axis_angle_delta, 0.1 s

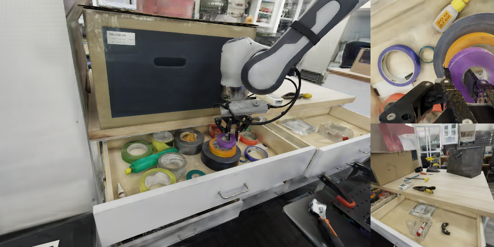R 461 271 -44, -7 -19 -98, 42 89 -20, 25. Camera 33 704 313, 78 -41 -48, -42 -90 9

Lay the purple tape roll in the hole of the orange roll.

position: 0.6 1.3 -1.4; rotation: 0.09 -0.76 -0.64 0.7; gripper: 0.0
